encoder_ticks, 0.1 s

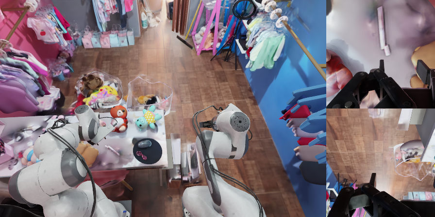R joints -4 -64 -8 -160 -4 126 -10, 345 -311 412, 48 0 -88, -1 100 0, 88. L joints -50 -9 64 -147 12 141 -42, 420 340 143, -4 -1 -100, -70 72 2, 55. Camera -136 -31 1270, 57 -3 -82, -6 -100 0
2005,1323,1962,228,2006,3477,1938,88,1474,1948,2774,371,2180,3650,1569,55

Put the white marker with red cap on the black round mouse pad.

2005,1323,1962,228,2006,3477,1938,88,1481,1944,2736,332,2202,3704,1488,51
